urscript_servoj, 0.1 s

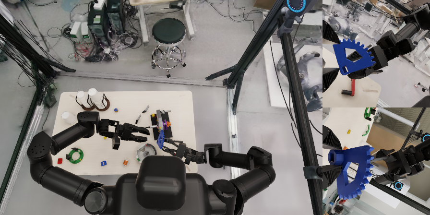R joints 132 -120 -74 -110 -7 -31 -22, 279 -2 168, 36 93 -1, 84 -32 44, 26. L joints 84 112 56 -106 5 -47 -15, 304 81 236, -10 -91 -39, -54 39 -75, 39. Camera 48 -5 1288, 38 0 -93, 0 -100 -1
servoj([2.3054, -2.0997, -1.2949, -1.9253, -0.1181, -0.5368, -0.3779]) # right
rq_move(185) # right
servoj([1.4621, 1.9547, 0.9746, -1.8569, 0.0810, -0.8266, -0.2588]) # left
rq_move(150) # left

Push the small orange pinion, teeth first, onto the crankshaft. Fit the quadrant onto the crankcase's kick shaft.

rq_move(255) # right
servoj([1.4537, 1.9168, 0.9209, -1.7921, 0.2662, -0.8750, -0.3831]) # left
rq_move(164) # left
